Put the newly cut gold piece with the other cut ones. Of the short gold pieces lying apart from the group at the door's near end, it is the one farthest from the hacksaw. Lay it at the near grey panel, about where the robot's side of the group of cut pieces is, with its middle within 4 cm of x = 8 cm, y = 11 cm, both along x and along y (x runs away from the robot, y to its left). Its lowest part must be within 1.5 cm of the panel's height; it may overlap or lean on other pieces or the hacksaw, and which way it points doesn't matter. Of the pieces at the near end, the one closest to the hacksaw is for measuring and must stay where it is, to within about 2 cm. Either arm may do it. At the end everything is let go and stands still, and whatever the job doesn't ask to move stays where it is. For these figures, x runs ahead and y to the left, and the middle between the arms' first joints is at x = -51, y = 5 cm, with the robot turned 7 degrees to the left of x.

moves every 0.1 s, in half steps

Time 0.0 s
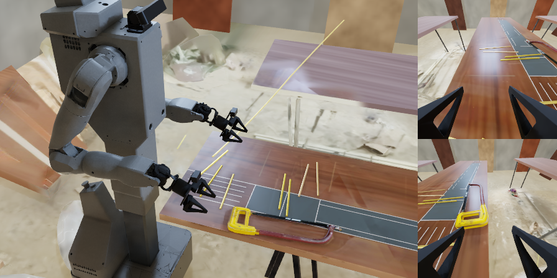C533 R499789575587537468465501406089e353778637 L540792692586539468465501406089e390776742

L492498490507508502495
R502496499 L484498480512516504495
R502496499 L476496471519526506492
L474494469524530506495
L470494466526532505493
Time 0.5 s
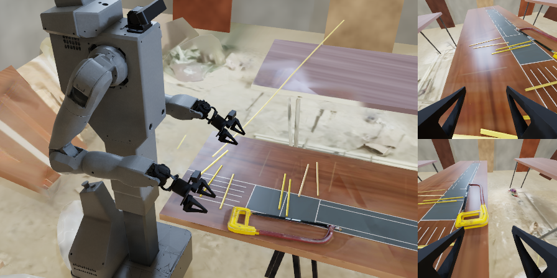C533 R499789575587537468465501406089e353778637 L535793686577549460449511415079e394775753

L468494467526530505495
L468494467526530505493
L468494467523532504495
L468494471523532504493
L467496474526532505495
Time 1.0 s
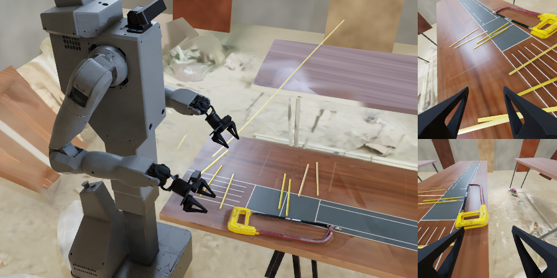C533 R499789575587537468465501406089e353778637 L525793678561563453427522435067e408772770

L466498472526532505493
L468496471525532503495
L469498475525530503493
L467498476525530503495
L470500477525530503493
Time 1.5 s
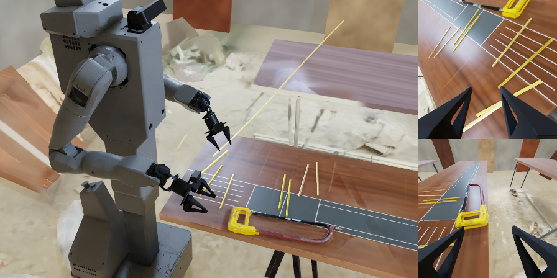C533 R499789575587537468465501406089e353778637 L517793672545576454412530464055e425770780

L466502472523528504495
L448510464521532511493
L454508468522534509495
L474500478523530504493e555510488
L479504484524530502495e562504494
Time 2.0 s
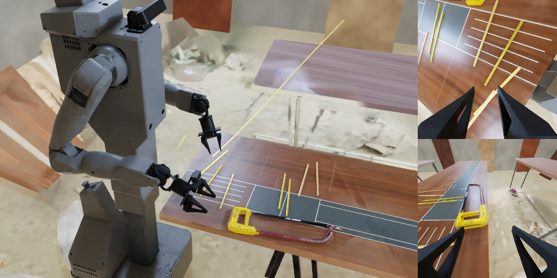C533 R499789575587537468465501406089e353778637 L506795666527588461404527495044e430774773

L474510482522530502500
L466514483522532507500
L483514496525530503500e564498493
L492514495524528502500e549506477
L482518486521528505500
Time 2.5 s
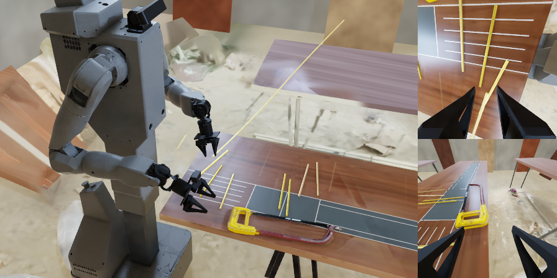C533 R499789575587537468465501406089e353778637 L498800663513596475405519526042e446774771

L467524485522532509500
L488520496522530502500e547502476
L498520501524528502500e541504474
L496514495513516501500
L486516492510518505500
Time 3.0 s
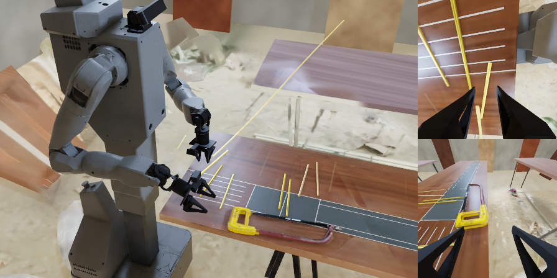C533 R499789575587537468465501406089e353778637 L493805662503600491413507549042e457774766

L496516500512518504500
L494516502514518503500
L509512507511512500500
L518510508507508497500
L506512504506506500500
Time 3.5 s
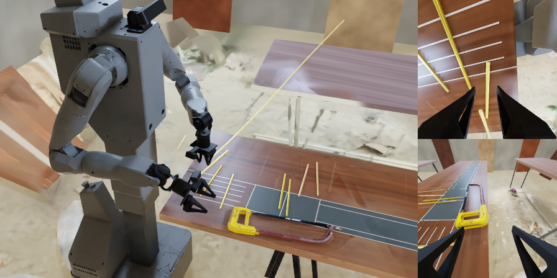C533 R499789575587537468465501406089e353778637 L492808662501600498419502559042e468770767

L488516502503506503500e517492504
L493516505
L508508505
L500508504
L498504501
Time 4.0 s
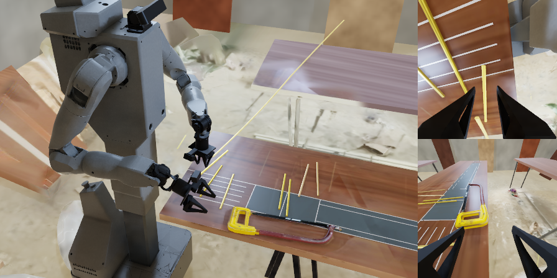C533 R499789575587537468465501406089e353778637 L491810662500600499420500560042e469769767

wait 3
L496504501
L498502501
L497508499
L498516494
L497526493500498500500
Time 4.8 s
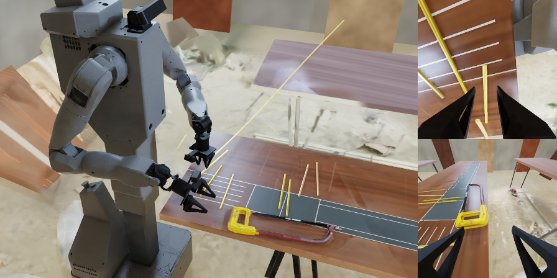C533 R499789575587537468465501406089e353778637 L492812662501600500420501560042e469770767

L495532493
L492532495
L490528497
L492522496
L495518498
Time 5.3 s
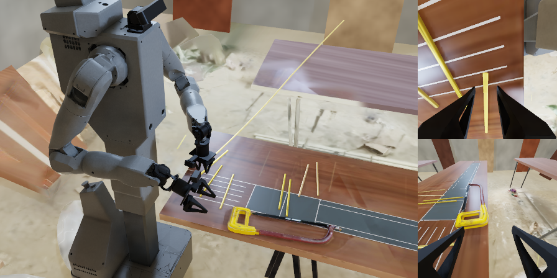C533 R499789575587537468465501406089e353778637 L492818661501600500420501559042e467771766

L495514498
L494510500
L494508500501500502460
L493506498501500502460
L497506497500500500473
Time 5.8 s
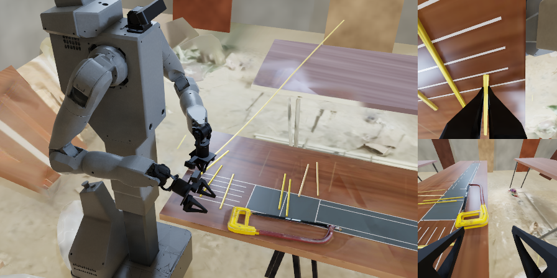C533 R499789575587537468465501406089e353778637 L492819661501600499420501560007e466771766

L494506500501500502494
L494506502501500502494
L494506502501500502494
L494498502
L494490502
L496482501
L496480501
L497484499
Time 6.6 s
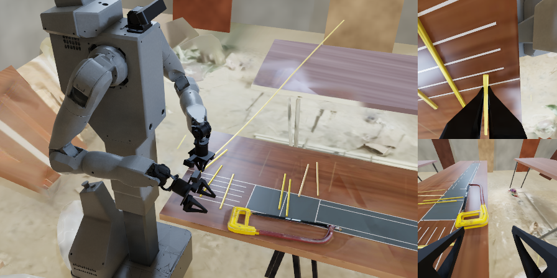C533 R499789575587537468465501406089e353778637 L490817661499600500420500560007e467771766

L500488500
L501494502
hold
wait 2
L516496492
L532492484502498499494
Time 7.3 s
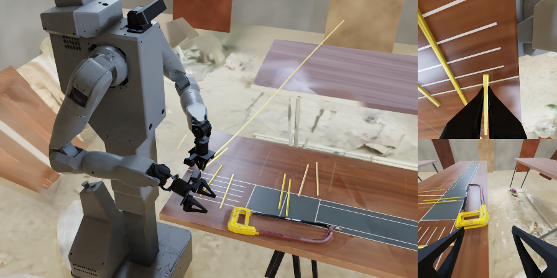C533 R499789575587537468465501406089e353778637 L492816661499600500420499559007e468771765

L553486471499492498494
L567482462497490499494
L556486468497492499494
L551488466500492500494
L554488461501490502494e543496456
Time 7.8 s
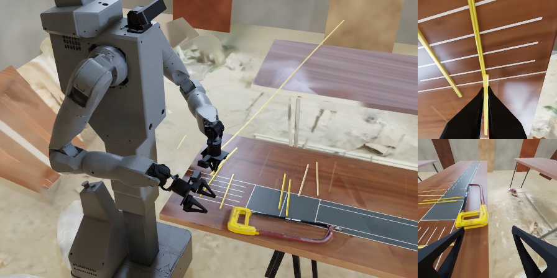C533 R499789575587537468465501406089e353778637 L505813654500600501415500553007e475771756

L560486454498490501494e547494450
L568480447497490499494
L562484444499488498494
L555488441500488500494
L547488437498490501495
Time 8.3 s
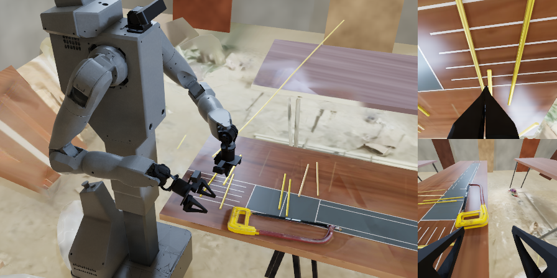C533 R499789575587537468465501406089e353778637 L520811642500600501411500545000e486769744

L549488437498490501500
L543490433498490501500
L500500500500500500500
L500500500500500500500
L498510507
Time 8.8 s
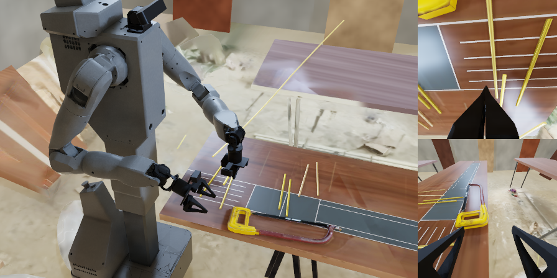C533 R499789575587537468465501406089e353778637 L526809636500600500409500541000e491768737

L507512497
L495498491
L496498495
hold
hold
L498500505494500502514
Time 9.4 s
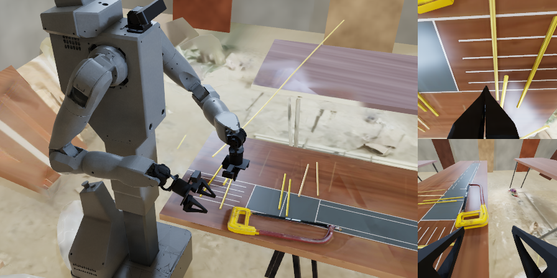C533 R499789575587537468465501406089e353778637 L526810635500600500408500540001e490769737

L497500514489500504510
L495502538484500508518
L490514566486498509509
L489518583488498509515
L490516581489500506511e465492590
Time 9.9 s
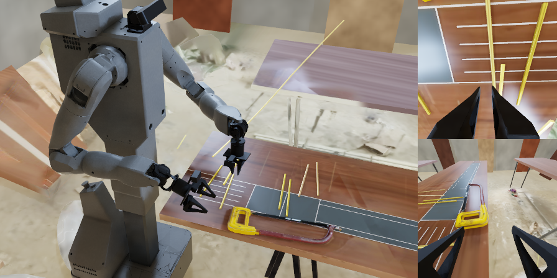C533 R499789575587537468465501406089e353778637 L527809645495599486408501539025e483770748

L491512555493500505507e483488564
L493510550496500506512
L501504542493500503511
L497502537493500503506
L491512538495500504500
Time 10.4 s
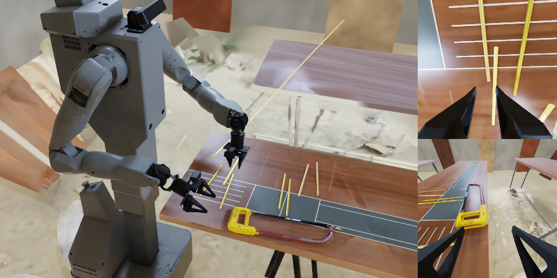C533 R499789575587537468465501406089e353778637 L527809656493598480408501539038e478768761

L490510530496500506500
L495506526495498504500e493488533
L497504520e498486529
L500504523496500501500
L501502519
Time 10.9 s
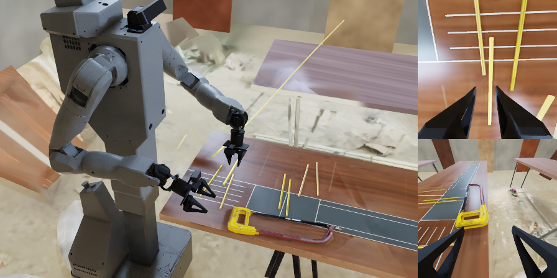C533 R499789575587537468465501406089e353778637 L527810661491597476408501538038e476767767

L494506517495500504500
L492506512
L497506510493500505500
L498504507489500504500
L498504505493498503500
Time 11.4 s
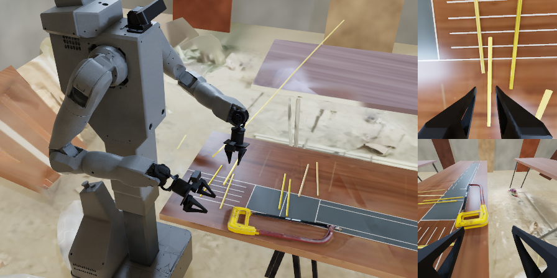C533 R499789575587537468465501406089e353778637 L526810663489594469408501538038e473767769

L491508505e499496509
L494506502e507494506
hold
L505498502
L504498500
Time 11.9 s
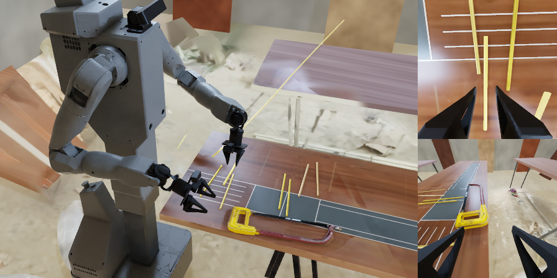C533 R499789575587537468465501406089e353778637 L524811663487594470408500539038e472767770

L504498500
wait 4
L503506503
L504514505
L503524507503502501500
L501532508
L500532504
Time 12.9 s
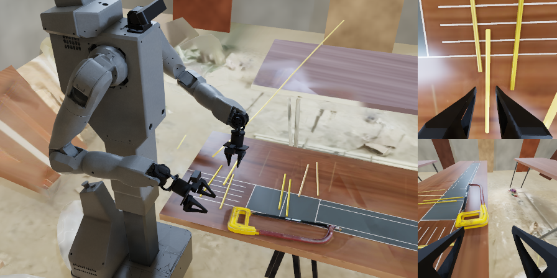C533 R499789575587537468465501406089e353778637 L526815665488595470408500539038e472767770

L497530503
L496524501
L494522500
L493518498
L495512498
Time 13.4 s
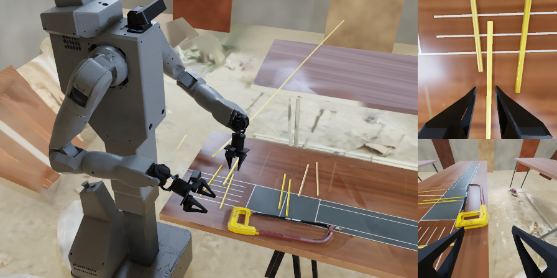C533 R499789575587537468465501406089e353778637 L527819665488595470408500539038e471767770

L493508498500502500463
L494508500500502500463
L492508501501502502477
L490508502501502504494
L490508502501500504494
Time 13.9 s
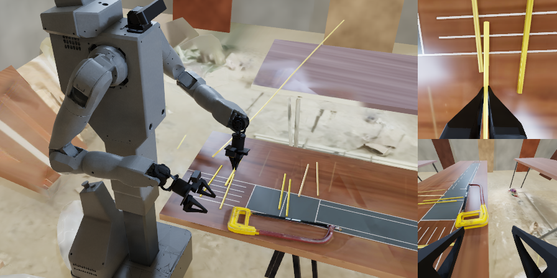C533 R499789575587537468465501406089e353778637 L528819665489595469408502539007e471767770

L490508502501500502494
L490498502
L490488502
L493482503
L494476500
L499482503
L499490503
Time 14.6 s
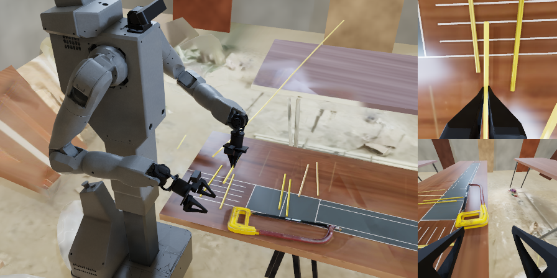C533 R499789575587537468465501406089e353778637 L526815665488595470408500539007e472767770

L501496502
hold
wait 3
L508496486
L517492470500498500494
L534486449500496500494
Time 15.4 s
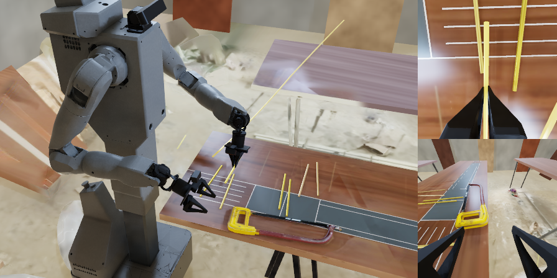C533 R499789575587537468465501406089e353778637 L528814662487595470408500538007e474767768

L539486434500494500494
L534486442
L534488442497494499494
L538494441498494501494
L539498438500494500494
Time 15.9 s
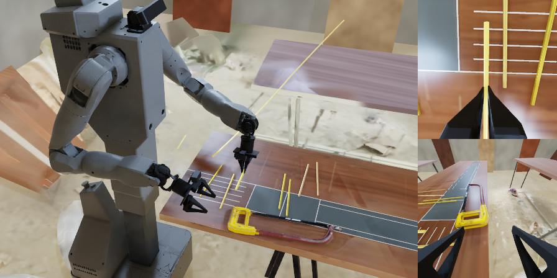C533 R499789575587537468465501406089e353778637 L537812649489595470406499533007e481769754

L538492430500494500494
L540492429499494498494
L534494442497494499494
L531502446498494501494
L529508446
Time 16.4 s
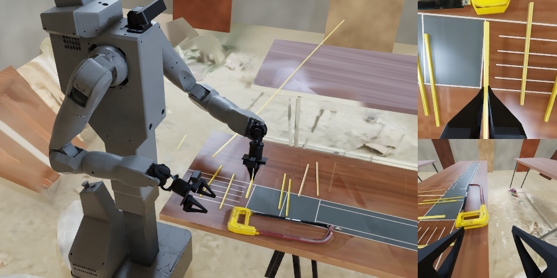C533 R499789575587537468465501406089e353778637 L545811635490594469404499528007e487770739

L524512461502496499494
L518510463
L514512469499496498494
L516518475
L506512483
